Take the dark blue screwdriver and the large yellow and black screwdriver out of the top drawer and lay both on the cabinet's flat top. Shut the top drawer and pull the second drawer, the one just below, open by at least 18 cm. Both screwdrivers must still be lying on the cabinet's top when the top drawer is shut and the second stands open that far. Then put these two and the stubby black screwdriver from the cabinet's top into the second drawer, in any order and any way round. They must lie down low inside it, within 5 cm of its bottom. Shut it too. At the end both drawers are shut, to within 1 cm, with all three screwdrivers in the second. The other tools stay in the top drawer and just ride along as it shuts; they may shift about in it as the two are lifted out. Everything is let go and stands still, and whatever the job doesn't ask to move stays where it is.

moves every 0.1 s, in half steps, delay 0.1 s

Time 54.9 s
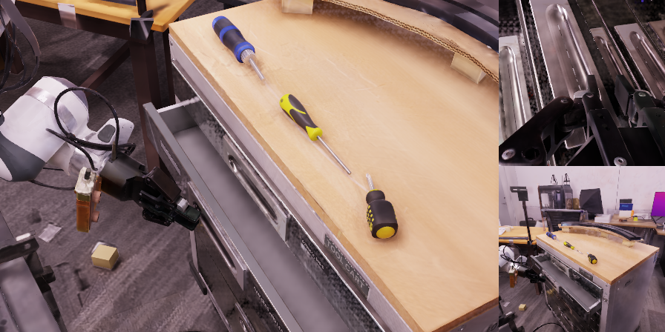C543 R475679411586526455481596519024e395550403

R489498497505498503500
R466498490512500507500
R445478494521498517476
R425456497530496527476
R428412518528488538479
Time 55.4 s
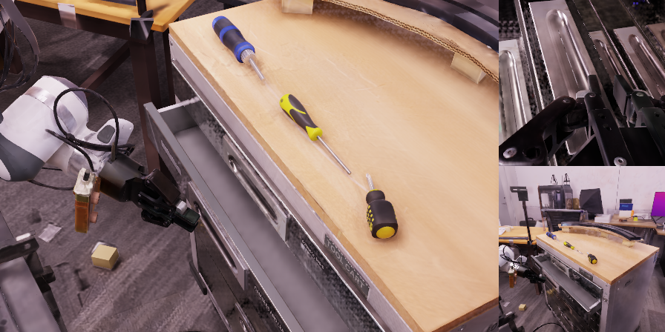C543 R473679410585529456479595522016e396546401

R437376535524484545489
R461370549519480551500
R483378556516478556500
R513416557513480552500
R533450557512482546500
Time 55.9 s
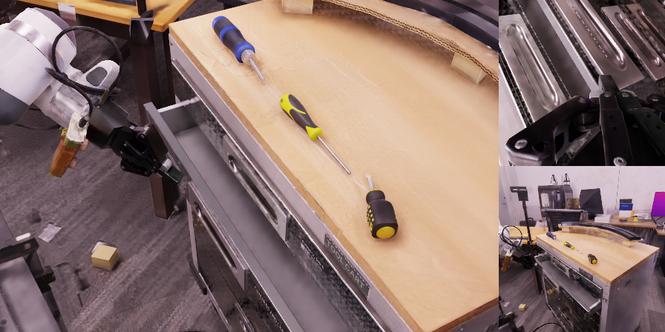C543 R469660421578554467454584529000e399521390

R542478557510482541500
R532524554510480541500
R522558554510480541500
R510564545508482533500
R494568534506484530500
